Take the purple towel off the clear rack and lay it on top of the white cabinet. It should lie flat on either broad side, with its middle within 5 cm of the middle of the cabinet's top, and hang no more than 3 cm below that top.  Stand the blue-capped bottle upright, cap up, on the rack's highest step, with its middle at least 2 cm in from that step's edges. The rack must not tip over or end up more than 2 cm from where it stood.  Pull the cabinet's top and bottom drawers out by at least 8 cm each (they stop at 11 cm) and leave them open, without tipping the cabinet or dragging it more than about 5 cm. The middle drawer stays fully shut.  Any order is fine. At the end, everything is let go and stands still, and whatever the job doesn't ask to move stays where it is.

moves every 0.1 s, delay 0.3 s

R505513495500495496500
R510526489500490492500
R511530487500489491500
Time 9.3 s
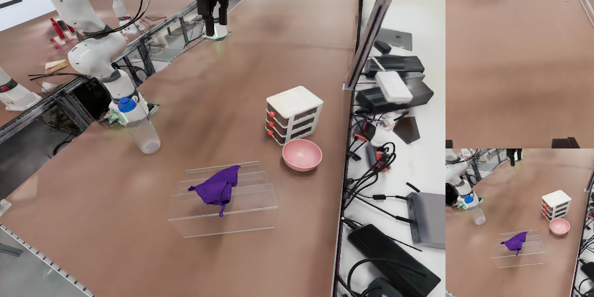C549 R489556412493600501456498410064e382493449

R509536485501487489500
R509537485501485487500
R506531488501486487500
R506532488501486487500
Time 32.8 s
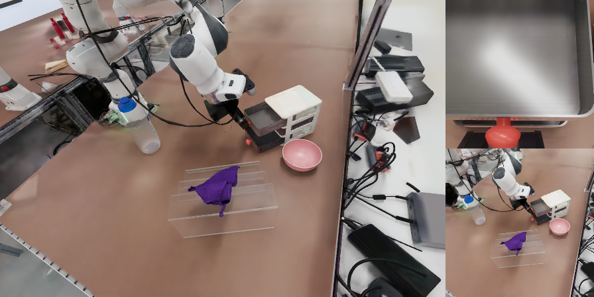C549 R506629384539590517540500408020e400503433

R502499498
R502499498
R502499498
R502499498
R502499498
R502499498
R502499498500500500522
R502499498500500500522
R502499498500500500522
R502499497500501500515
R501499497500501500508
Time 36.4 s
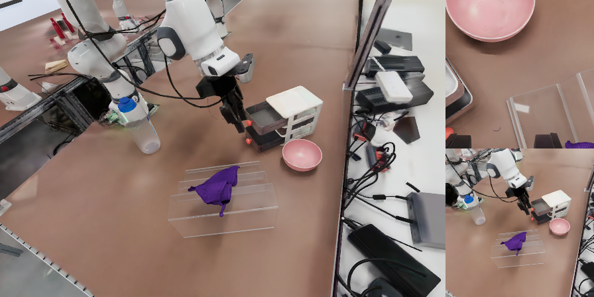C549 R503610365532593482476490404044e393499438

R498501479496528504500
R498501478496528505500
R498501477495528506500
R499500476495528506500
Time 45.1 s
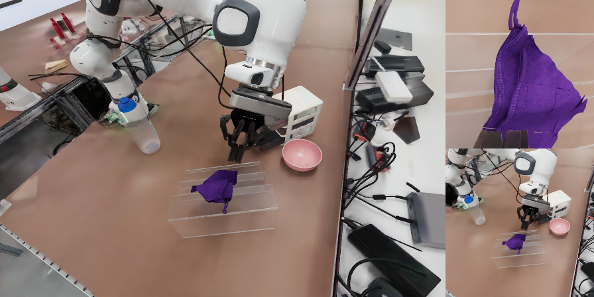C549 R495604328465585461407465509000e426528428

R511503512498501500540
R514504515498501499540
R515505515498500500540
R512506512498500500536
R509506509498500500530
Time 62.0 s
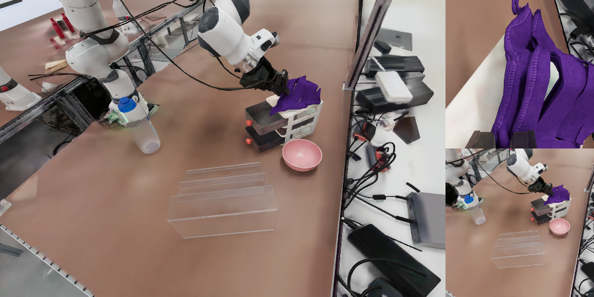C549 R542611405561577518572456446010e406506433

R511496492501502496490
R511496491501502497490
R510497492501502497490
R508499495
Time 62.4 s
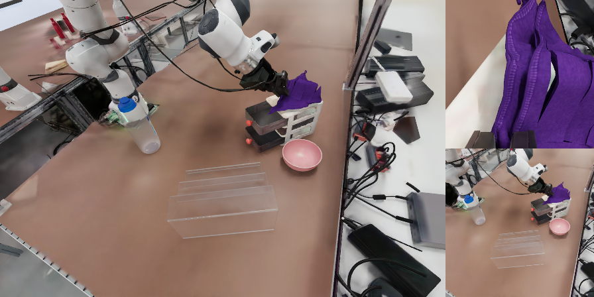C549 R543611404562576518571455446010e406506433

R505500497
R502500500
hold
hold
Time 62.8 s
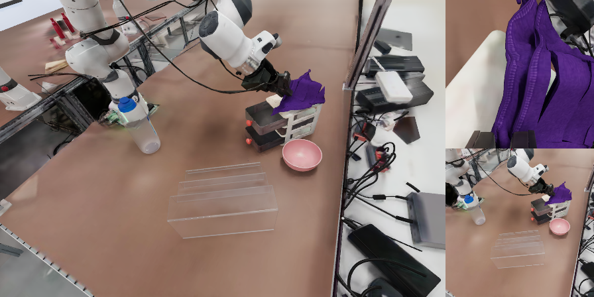C549 R545611402564575518569454444010e407507432

R499499501
hold
hold
hold
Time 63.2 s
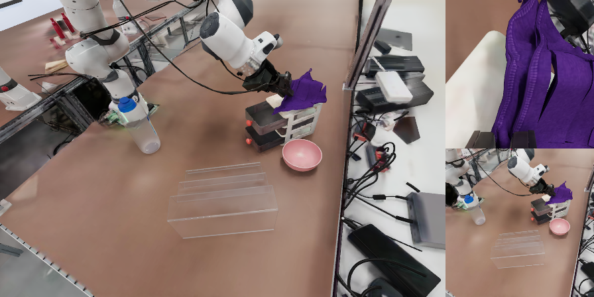C549 R546611402564574518569454444010e407508431

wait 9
R498499500500500501526
R498499500500500501526
R498499500500500501526
R498500501500500501519
R498501501500500501512
R498501501500500501505
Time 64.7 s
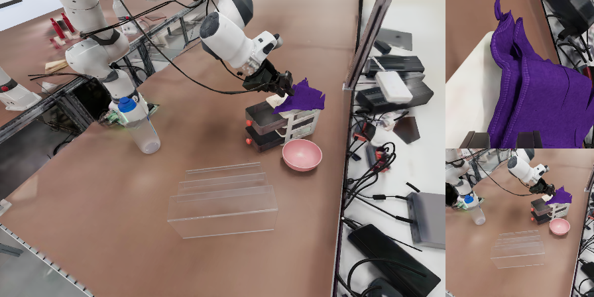C549 R546611402565574518569453444021e407508431

R498501501
R498501501
R498501501
R498501501
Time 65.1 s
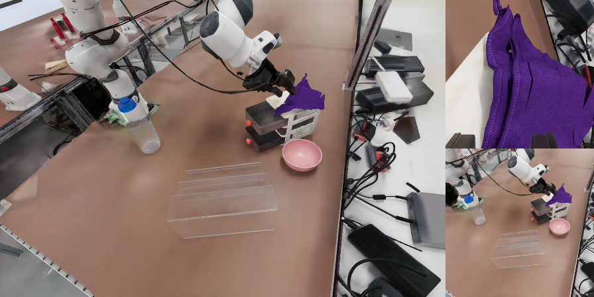C549 R546610402565574518569453445037e407508432

R498501501
hold
hold
R489486497
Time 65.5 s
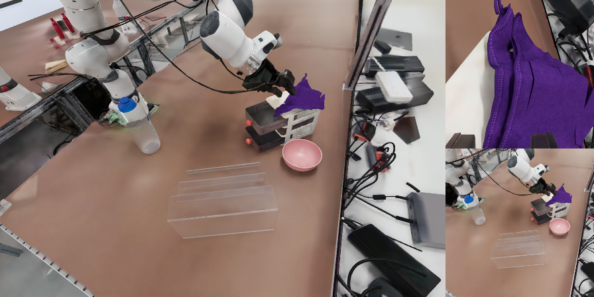C549 R545611402564575518569454444037e407508432

R479473494
R468456491502505502500
R460445490504509503500
R449443491506514505500
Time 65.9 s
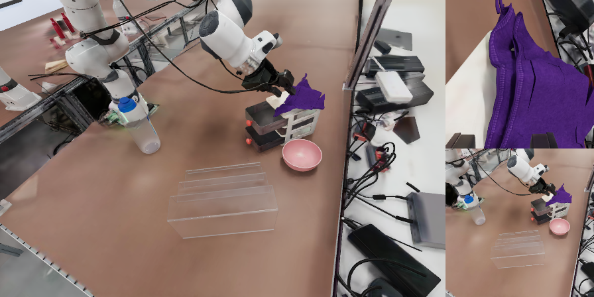C549 R544610402564575517569454444037e406506433

R441446493507518506500
R438463496506517506500
R438477498505514505500
R441488500504512505500
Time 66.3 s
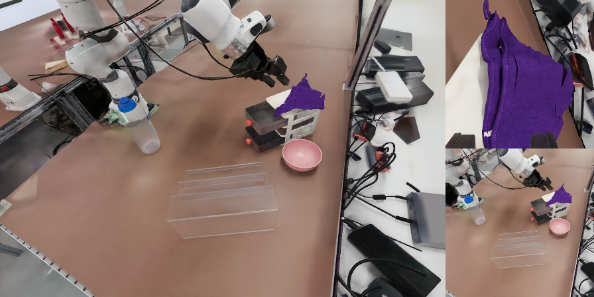C549 R535595398564576514564458436037e395500438

R457496500503508504500
R459498500503508503506
R458498499503509503506
R453498498503510503505
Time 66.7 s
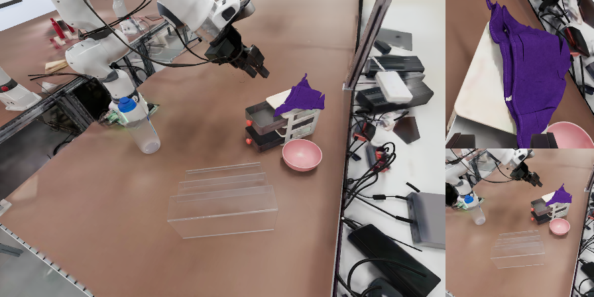C549 R519586397562578508555464425037e381493447

R463497499502507503500
R461495500502508503500
R459494499502509503500
R454494498503510503500
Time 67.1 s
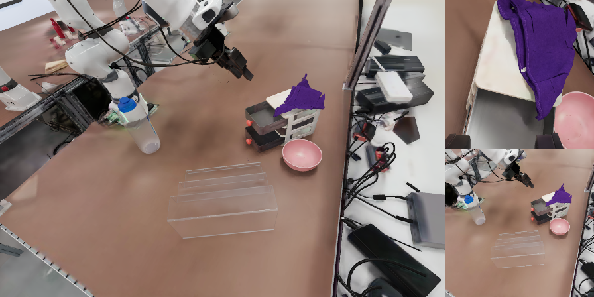C549 R506586396560580505549469418043e373492453

R463495498502507502500
R462494498502507502505
R460494498502508503505
R455494498502510503500
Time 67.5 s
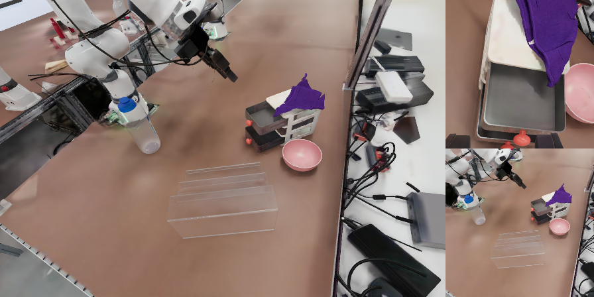C549 R495585396558582502542473413043e365491459

R465494498501508502500
R463493498501508502500
R460493498501509503500
R455493496502510504500
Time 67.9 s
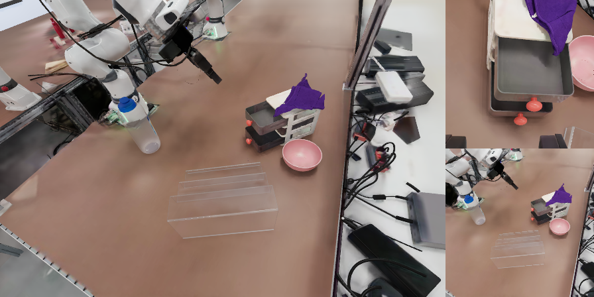C549 R483585396555583500534477409048e357492466

R465493496501508502500
R463492497501508502505
R461492497501508502505
R455492496502510503500
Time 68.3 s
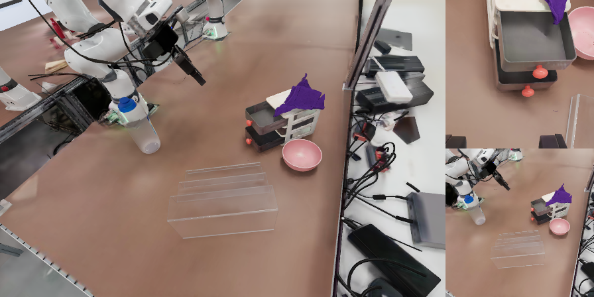C549 R471584395552585497526481405048e350494474

R465492496501508502500
R464492495501508502511
R462492496501509503511
R456492494501510503509
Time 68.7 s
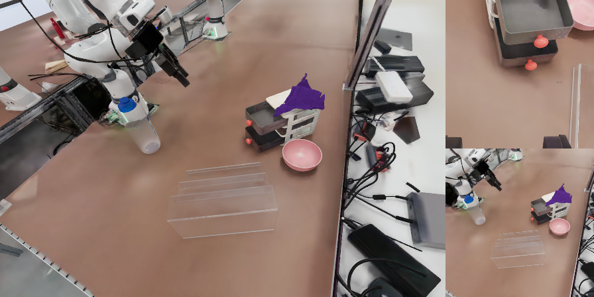C549 R459583395550587496518485403053e344498481

R466492494500508502500
R465491495500508502500
R462491495501509503500
R456491494501510503500
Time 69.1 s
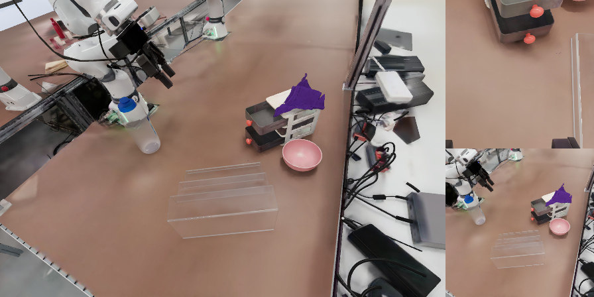C549 R448583395546588494509488401064e339503489

R466491494500508502500
R465490494500508502500
R462491495501509503500
R456491494501510503500
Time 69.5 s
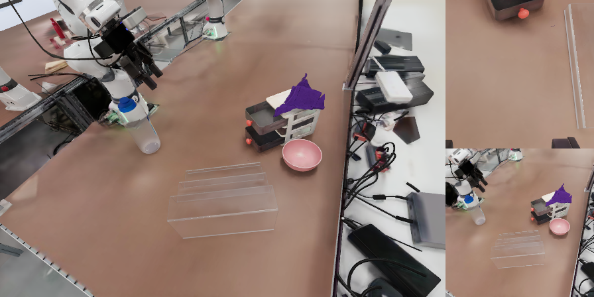C549 R436582395543590493500492400064e337508497

R466491493500508502500
R465493495500509502500e511517525
R462495496501510503500e513518526
R455497497501511504500
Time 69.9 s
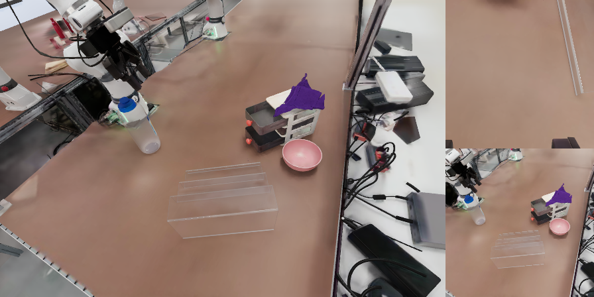C549 R424581394540591491491494401064e336513504

R465496496500508503500
R465499498500509503500
R464503500501509503500
R460506501501510503500
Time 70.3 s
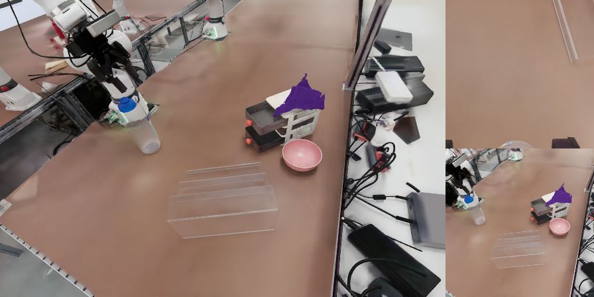C549 R413582395536593491482497402064e338519511

R467503500500508502500
R471503500500508502500
R476503501499507502500
R478503501499506502500
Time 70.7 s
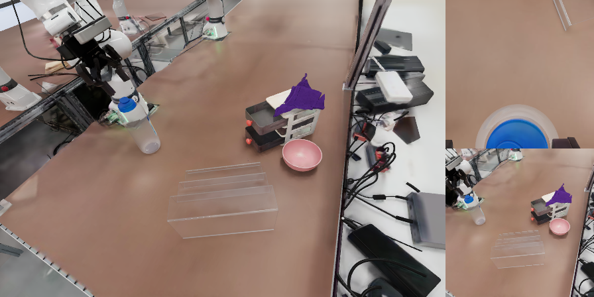C549 R402585396532594491473500404064e341524516

R481502500499505502500
R484500499499504501500
R487498498499504501500
R488497497499503501500
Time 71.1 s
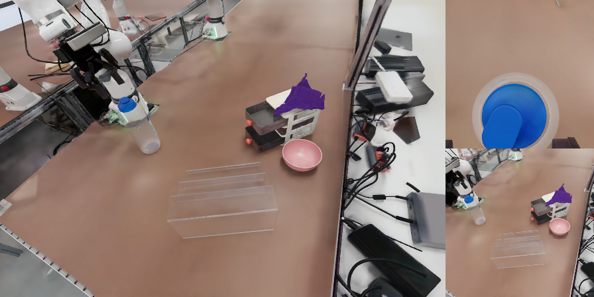C549 R395588398529595490466501406064e343528521

R489497497499503501500
R489497497499503501500
R489497497499503501500
R491495497
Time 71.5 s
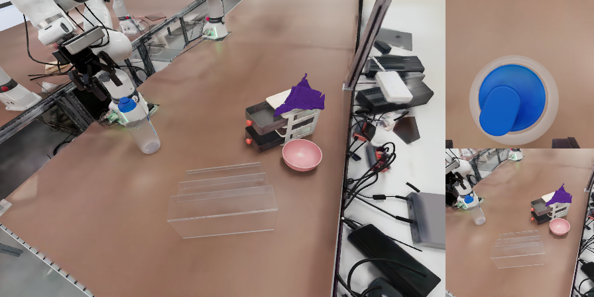C549 R392590399528595490463501407064e345531523

R493494496
R495493495
R496492495
R497492495
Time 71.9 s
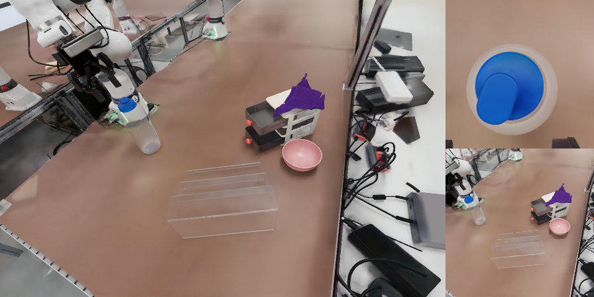C549 R389591400527596490461502408064e346532524

R497492495
R497492495
R498492495
R499494496
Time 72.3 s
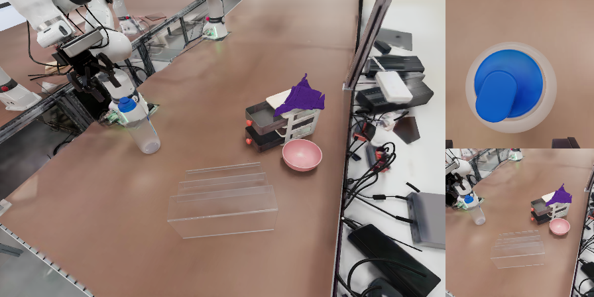C549 R389591400527596490460501408064e347533524

R500496498
hold
hold
hold
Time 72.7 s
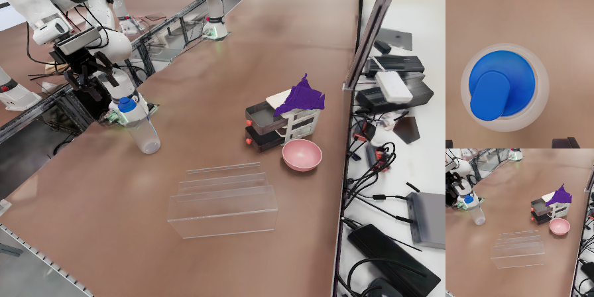C549 R388590399527595488459500409064e347533525

hold
hold
hold
hold
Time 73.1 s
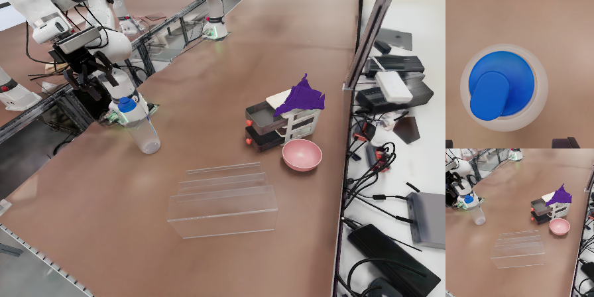C549 R388589398527596488460499408064e348533525

hold
hold
hold
hold
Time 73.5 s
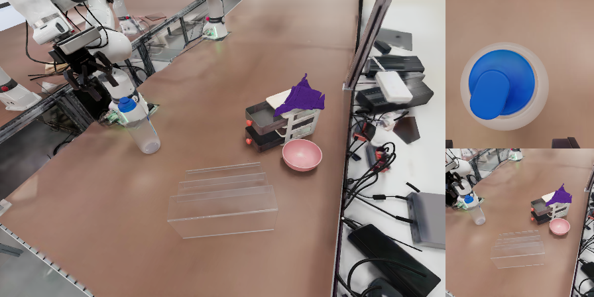C549 R388590399526596488460500408064e348532524

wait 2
R507513499
R512526498
R511527498
R515531495
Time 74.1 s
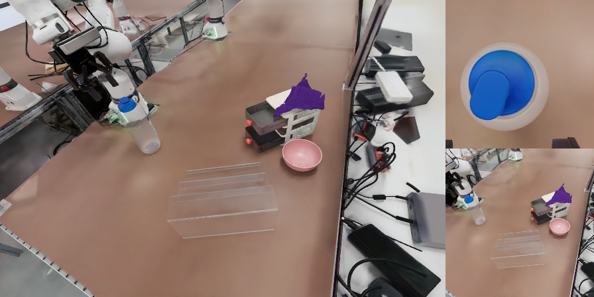C549 R388590398527596489460500408064e348532524

R518529493498499499500
R517523493497499498500
R517518491e537492501
R510514488497501501500e529491498
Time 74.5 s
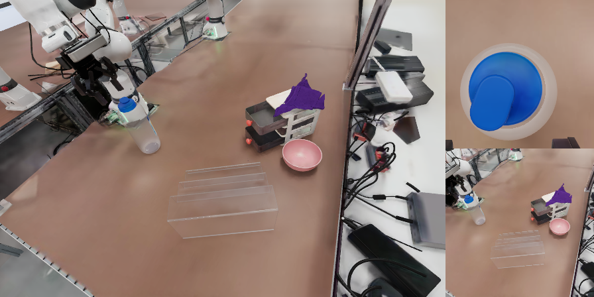C549 R391595399527596490460502408064e350530524

R507511486497502501500
R508508490
R509506492
R510505492
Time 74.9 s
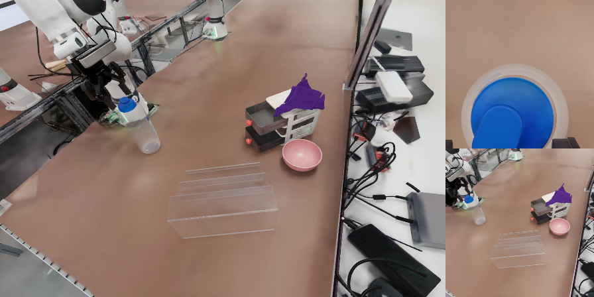C549 R396599398527596490461502408064e359528523

R512504492
R512503492
R512503492e500490493
R511502493e502492494
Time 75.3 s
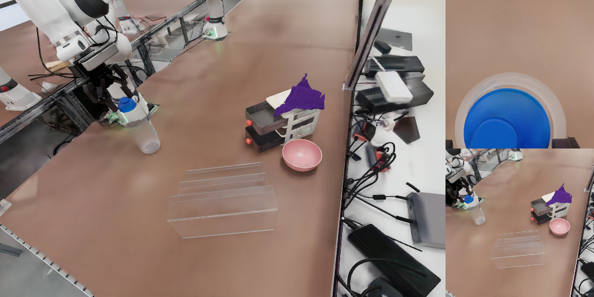C549 R398601396528596490461502408064e360525522

R508501493
R504501493
R501500493
R500500494
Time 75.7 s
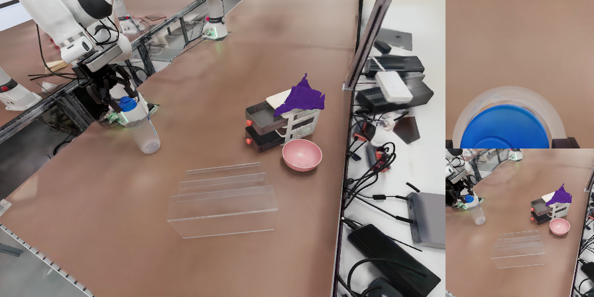C549 R401601396528596490462502408064e360523520

R500500494
R500500494
R500501495
R500501497
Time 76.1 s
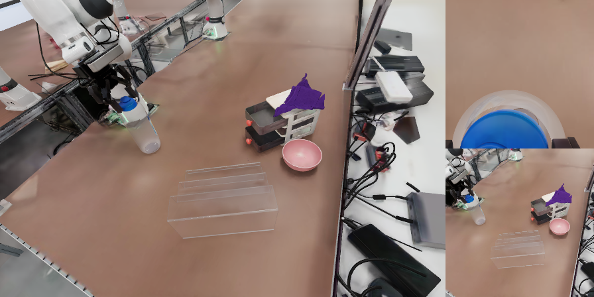C549 R402601395528596490462502408064e360523520

R500502499
R500502500
R500502501
R500502501
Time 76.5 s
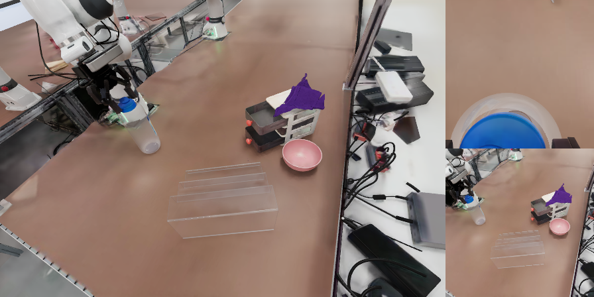C549 R402601394528595489461500408064e360522520

R500502501
hold
hold
hold
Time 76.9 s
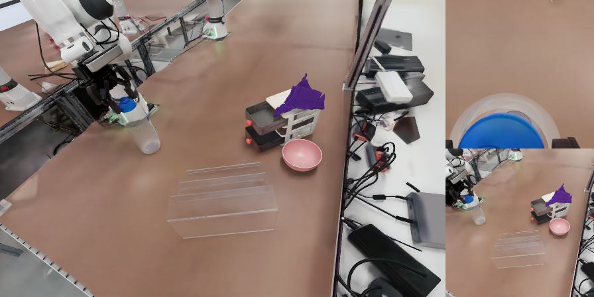C549 R402601394528595488461500408064e360522519

hold
hold
hold
hold
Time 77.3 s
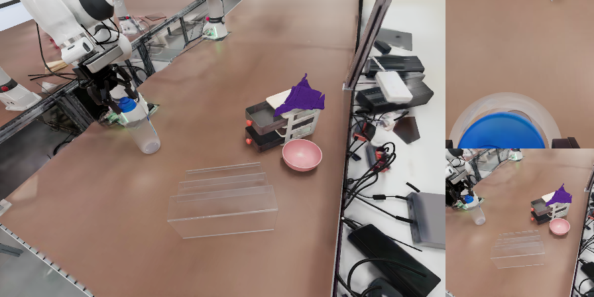C549 R402602394528595489461500408064e360522519

hold
R500499500500500500460
R500499500500500500460
R500499500500500500460
R500499501500500500460
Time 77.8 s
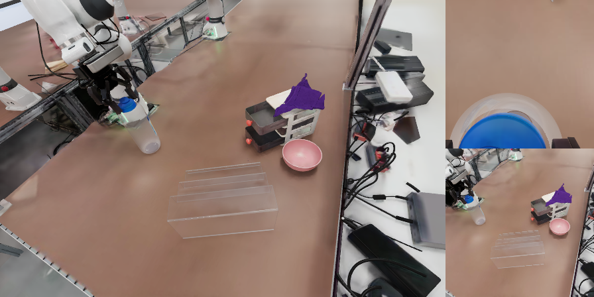C549 R402602394528595489461500408063e360522519

R500499501500500500460
R500499501500500500460
hold
hold
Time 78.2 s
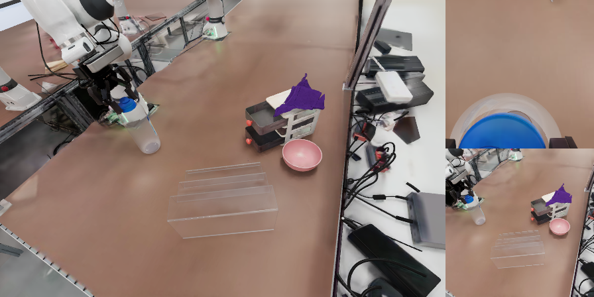C549 R402602394528595488461500408061e360522519

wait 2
R502476498
R504452495
R515439480500503500490
R523436465501506501490
R525448458503508502490
R525463457505507503490
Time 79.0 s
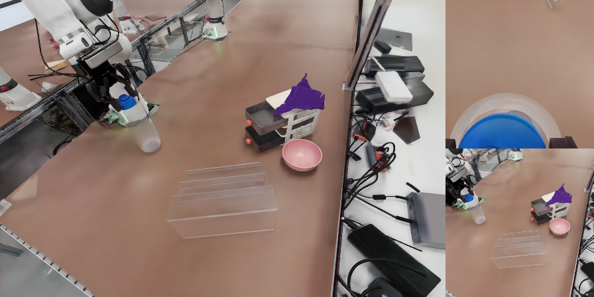C549 R404596393529595487460500408061e360522519

R525473456506507503490
R519482463506505502490
R520481461505505502490e515461450
R521479459503505501490
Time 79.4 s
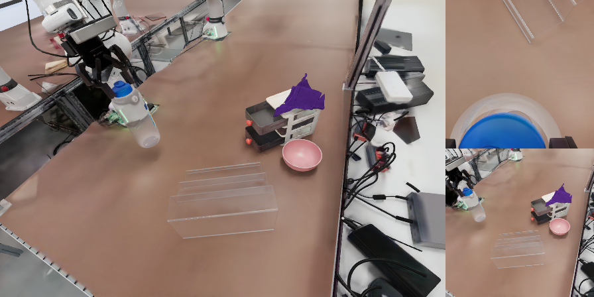C549 R411580385528594483454497411061e363516514

R524476456502506502490
R518480461502505502490
R518480459502505502490
R518479457502506502490
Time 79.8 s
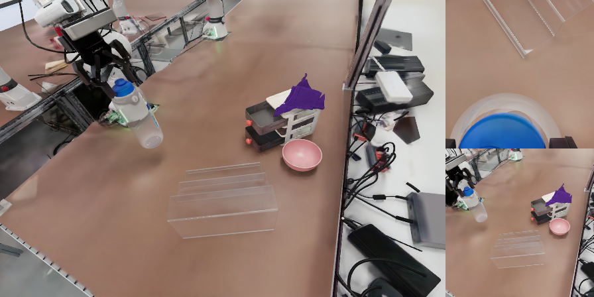C549 R418575376527595484449500414061e367507503

R521477454502506502490
R517481459501505502490
R519481457501505502490
R520482455501506502490
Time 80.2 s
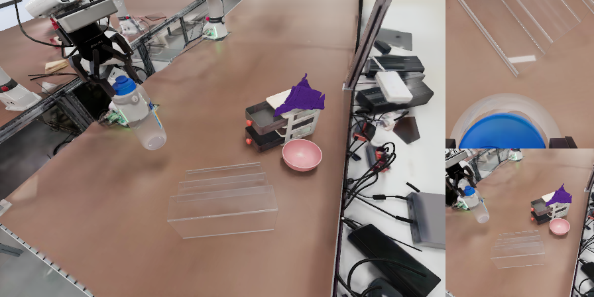C549 R424569368526595484444501417061e370501495

R522480452501506502490
R518483457502505502490
R519485455502505502490
R521486453502506502490
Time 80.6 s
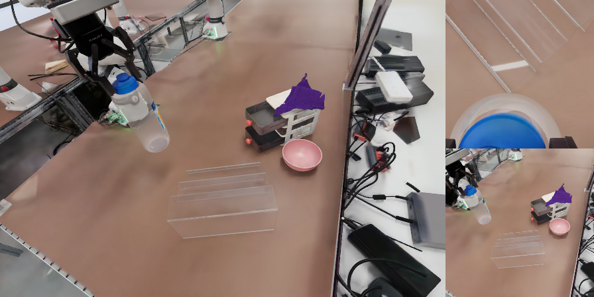C549 R431563360525595482440501420061e373497485

R524485450502506501490
R520487456502505501490
R520489454502505500490
R521490451501506501490
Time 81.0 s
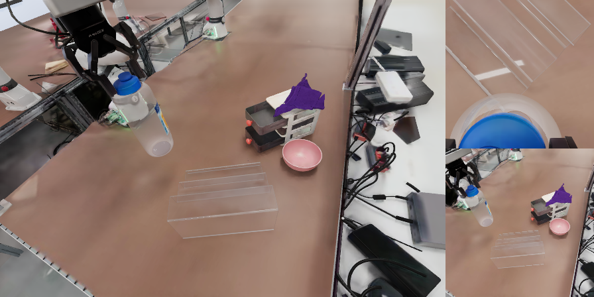C549 R437559351523596481436501424061e375494475

R524490448501506501490
R521492454501505500490
R522494452502505499490
R522495449502506499490
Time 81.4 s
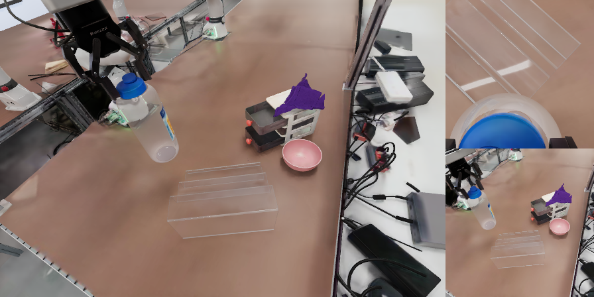C549 R444556342521596481431500427061e376492463

R525496446501506500490
R521497453502505499490
R522499452502505499490
R523499451503506499490
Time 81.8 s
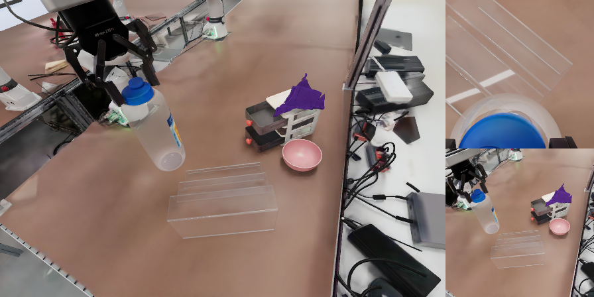C549 R451554332519596479427500431061e376492449

R526500449503506499490
R522501457503505499490
R522504455504505499490e514528438
R520505455504506500490
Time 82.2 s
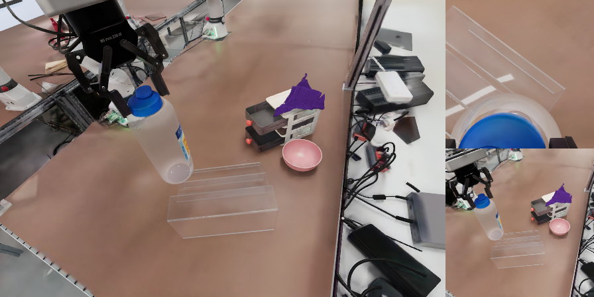C549 R459553322518596477424499435061e376495434

R519506455503506501490
R513507464502505501490
R508514469502504501490
R502518473502503501490
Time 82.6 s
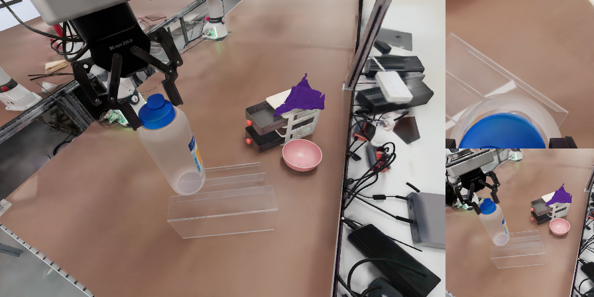C549 R467553312519596478421501439061e378500421

R498519475502503502490
R496516479502502502490
R494516483501502502490
R493515486501501503490
